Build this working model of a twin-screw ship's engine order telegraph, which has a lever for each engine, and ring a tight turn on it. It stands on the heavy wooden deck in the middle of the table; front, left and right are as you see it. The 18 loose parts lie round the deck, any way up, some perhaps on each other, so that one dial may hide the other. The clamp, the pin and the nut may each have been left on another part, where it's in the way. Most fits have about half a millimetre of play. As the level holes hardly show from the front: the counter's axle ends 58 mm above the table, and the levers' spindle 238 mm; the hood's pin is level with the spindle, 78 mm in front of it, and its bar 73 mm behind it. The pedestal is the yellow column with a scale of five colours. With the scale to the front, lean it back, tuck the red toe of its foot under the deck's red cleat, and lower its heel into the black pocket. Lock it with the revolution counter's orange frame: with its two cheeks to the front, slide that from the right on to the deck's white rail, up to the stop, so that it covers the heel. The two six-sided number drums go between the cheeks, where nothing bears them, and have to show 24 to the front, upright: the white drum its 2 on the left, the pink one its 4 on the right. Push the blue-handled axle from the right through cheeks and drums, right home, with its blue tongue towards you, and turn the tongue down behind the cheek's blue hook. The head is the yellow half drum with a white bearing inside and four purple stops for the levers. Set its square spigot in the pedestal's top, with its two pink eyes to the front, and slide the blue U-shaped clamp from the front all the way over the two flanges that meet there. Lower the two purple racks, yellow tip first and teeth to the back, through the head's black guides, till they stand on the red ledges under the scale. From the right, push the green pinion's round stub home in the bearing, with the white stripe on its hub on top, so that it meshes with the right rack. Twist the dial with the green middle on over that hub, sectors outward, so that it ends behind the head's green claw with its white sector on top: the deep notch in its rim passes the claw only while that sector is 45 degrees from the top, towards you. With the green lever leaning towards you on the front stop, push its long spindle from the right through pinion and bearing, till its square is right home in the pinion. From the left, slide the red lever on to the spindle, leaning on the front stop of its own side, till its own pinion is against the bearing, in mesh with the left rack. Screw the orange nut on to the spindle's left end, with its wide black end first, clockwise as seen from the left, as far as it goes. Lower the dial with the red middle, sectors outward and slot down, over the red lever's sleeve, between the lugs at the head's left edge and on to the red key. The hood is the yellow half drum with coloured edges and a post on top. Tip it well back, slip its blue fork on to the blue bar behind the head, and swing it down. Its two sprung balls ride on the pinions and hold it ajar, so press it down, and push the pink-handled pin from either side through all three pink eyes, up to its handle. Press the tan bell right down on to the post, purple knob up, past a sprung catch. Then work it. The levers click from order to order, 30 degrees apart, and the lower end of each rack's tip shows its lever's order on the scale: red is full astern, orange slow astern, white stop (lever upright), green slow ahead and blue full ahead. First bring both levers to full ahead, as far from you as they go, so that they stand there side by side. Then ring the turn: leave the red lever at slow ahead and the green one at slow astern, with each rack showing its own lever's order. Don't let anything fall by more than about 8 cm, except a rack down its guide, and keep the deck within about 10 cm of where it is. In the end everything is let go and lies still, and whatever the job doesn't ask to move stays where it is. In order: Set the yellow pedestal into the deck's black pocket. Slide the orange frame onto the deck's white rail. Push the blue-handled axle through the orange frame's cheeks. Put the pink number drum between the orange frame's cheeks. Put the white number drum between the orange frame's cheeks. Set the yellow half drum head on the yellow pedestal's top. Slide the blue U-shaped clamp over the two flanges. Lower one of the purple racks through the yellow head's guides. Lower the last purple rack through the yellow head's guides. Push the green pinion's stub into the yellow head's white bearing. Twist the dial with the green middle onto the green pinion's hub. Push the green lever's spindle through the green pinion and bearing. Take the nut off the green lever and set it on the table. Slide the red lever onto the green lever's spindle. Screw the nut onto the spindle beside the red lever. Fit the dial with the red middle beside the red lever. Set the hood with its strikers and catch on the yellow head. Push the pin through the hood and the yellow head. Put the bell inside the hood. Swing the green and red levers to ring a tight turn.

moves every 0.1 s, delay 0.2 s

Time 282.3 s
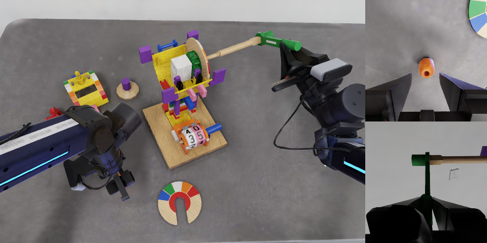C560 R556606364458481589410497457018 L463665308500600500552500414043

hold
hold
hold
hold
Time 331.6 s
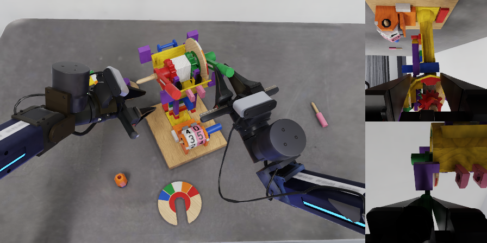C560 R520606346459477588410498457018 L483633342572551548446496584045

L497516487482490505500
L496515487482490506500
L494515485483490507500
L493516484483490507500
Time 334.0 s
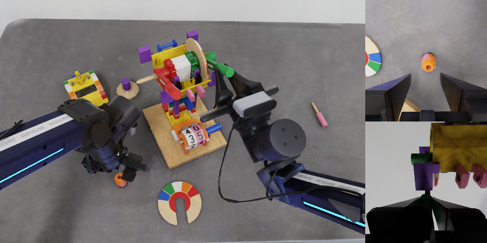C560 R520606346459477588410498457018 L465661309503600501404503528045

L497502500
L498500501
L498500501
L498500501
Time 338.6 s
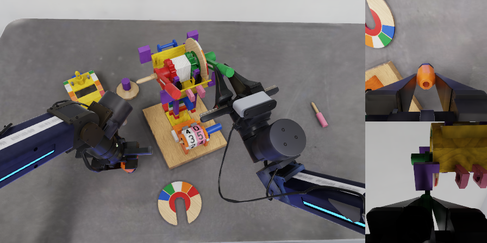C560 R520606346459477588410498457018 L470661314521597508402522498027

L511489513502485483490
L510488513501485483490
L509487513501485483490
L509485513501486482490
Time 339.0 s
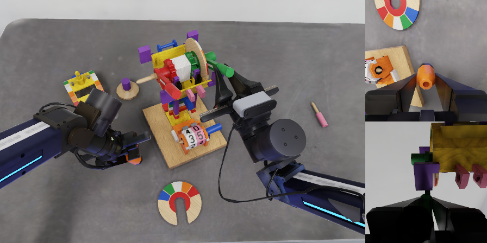C560 R520606346459477588410498457018 L474658318537591516411540480027

L508484513501487482490
L507483513501487481490
L506482513500487481490
L506480513500488480490
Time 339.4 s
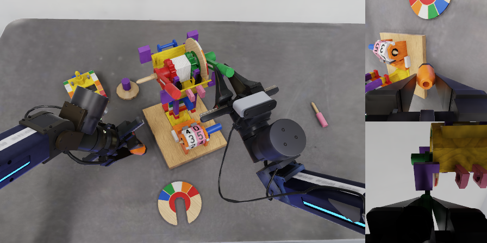C560 R520606346459477588410498457018 L476653322552582524426557465027

L505478513500489480490
L503477512500490480490
L502476512500490480490
L501475511500491479490
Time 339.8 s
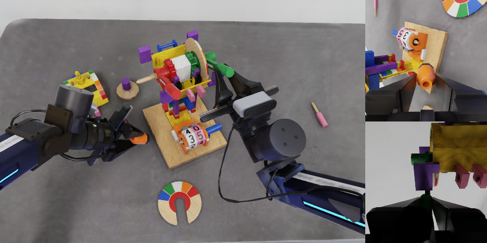C560 R520606346459477588410498457018 L477646326565569533447571454027

L500474511500492479490
L498473511500493478490
L497472510500494478490
L495470508500495478490
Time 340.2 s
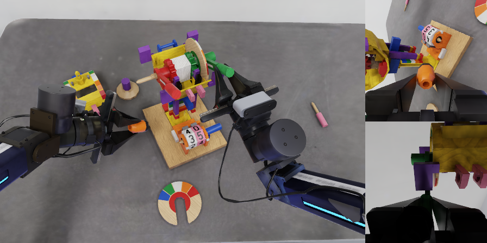C560 R520606346459477588410498457018 L477638330575552541473580447027

L493469506500496478490
L491469505500498478490
L490469504500499478490
L488470503499501478490
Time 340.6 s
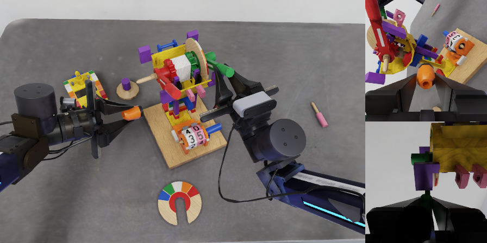C560 R520606346459477588410498457018 L474629333583532546499583444027

L487472503498502478490
L489477505497504481490
L493481507497505483490
L500488507499504489490
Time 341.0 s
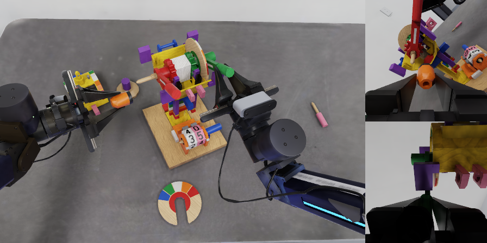C560 R520606346459477588410498457018 L469620336588511546522577440027

L504492505501502494490
L506494504502502497490
L506496505
L506497505501501498490
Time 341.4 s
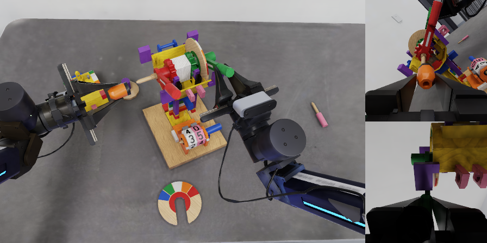C560 R520606346459477588410498457018 L469618339590501543530571436027

L505497505
L504497504
L502497502
L501497501
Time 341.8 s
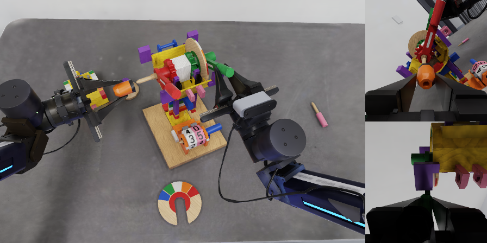C560 R520606346459477588410498457018 L471618341591500542530570435027

L500497500
L500497500
L500497500
L500497500
L500498500
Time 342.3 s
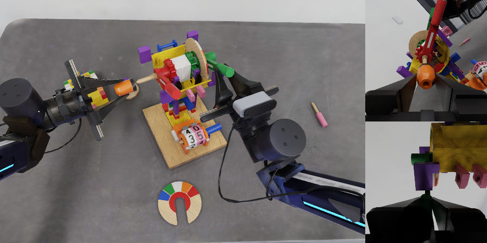C560 R520606346459477588410498457018 L472617341591500542530570435027

hold
hold
hold
hold
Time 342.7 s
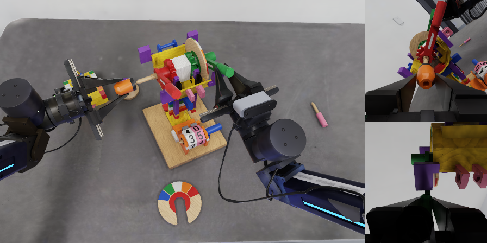C560 R520606346459477588410498457018 L472617341591499542530571436027

L503499501
L506498502499500501490
L509498504
L511501505
L512501506
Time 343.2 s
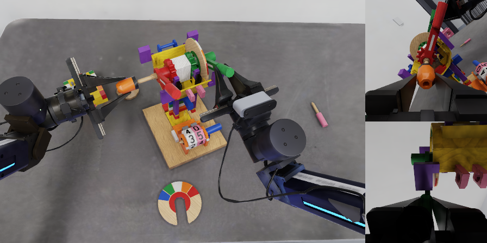C560 R520606346459477588410498457018 L473616341591499542530571436027

L512502506
L509501505
L508501504
L507500503
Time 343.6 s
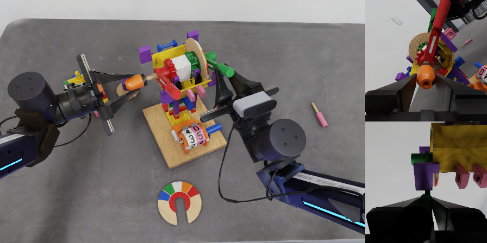C560 R520606346459477588410497457018 L478616344591500542530571436027

L507500502
L507500502
L507500502
L505500501
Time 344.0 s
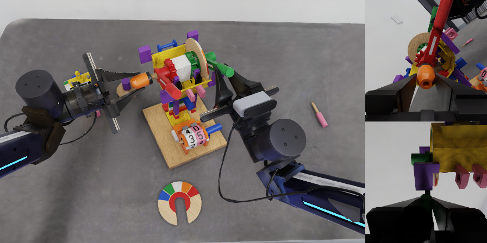C560 R520606346459477588410497457018 L480616345590500543530570436027

L502500500
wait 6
L500500500
L499501500
L500500501507500503490
L501500501515500507490
L501500501533500515490
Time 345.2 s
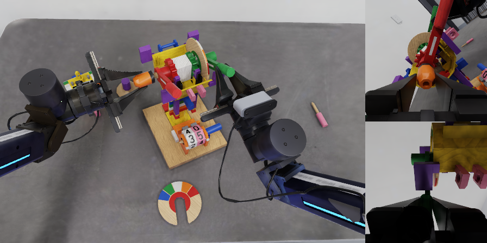C560 R520606346459478589409498458018 L481616346590500543530571436027

L500500500547500522490
L500500500555500526490
L500500500558500527490
L499500500558500527490
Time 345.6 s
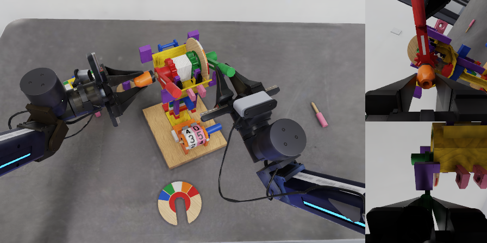C560 R520606346460478589409498458018 L482616346591501543513595471027

L499500500558500528490
L500499500545500521490
L501499501532499515490
L501499501537499517490
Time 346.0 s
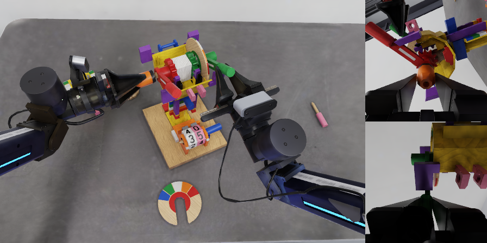C560 R520606346459478589409498458018 L482616346591502542481590538027

L500499500549500522490
L500499500556500526490
L500499500558500527490
L500499500558499527490
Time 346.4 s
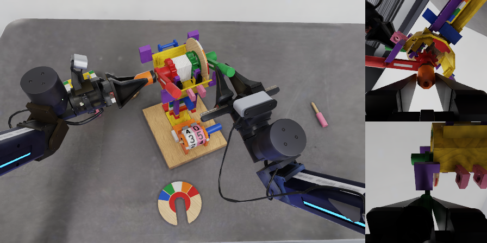C560 R520606346459478589409498458018 L482617346590502543463554576027

L500499500558500527490
L500499500545500521490
L501499500531500515490
L501499500536499517490
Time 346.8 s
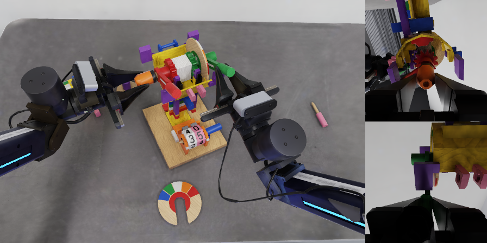C560 R520606346459477589409497458018 L482617346590502543458480589027

L501499500547499522490
L501499500555500526490
L500499499557500527490
L500500499557500527490
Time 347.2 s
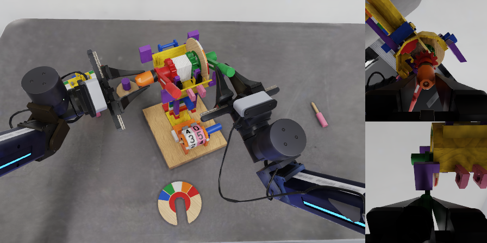C560 R520606346459477589409497458018 L483617346590502544470430565027

L500499499557500527490
L501499499544500520490
L501500499531500514490
L501500499536500517490
